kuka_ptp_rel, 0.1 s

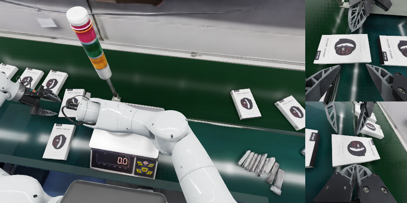R joints -25 -112 -12 -55 55 35 -5, 382 358 36, 34 59 -73, 93 -11 35, 0. L joints 27 -19 -3 -45 -34 -28 -78, 365 490 35, 8 -51 -86, -99 -14 0, 67. Camera 99 -42 791, 43 6 -90, 14 -99 0

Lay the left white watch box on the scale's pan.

R: PTP_REL {A1 -0.38, A2 -0.68, A3 -0.45, A4 1.33, A5 -0.31, A6 -0.71, A7 0.44}
R: GRIP(0.2)
L: PTP_REL {A1 0.46, A2 -0.21, A3 0.14, A4 -0.08, A5 0.03, A6 -0.11, A7 0.69}
L: GRIP(67.3)
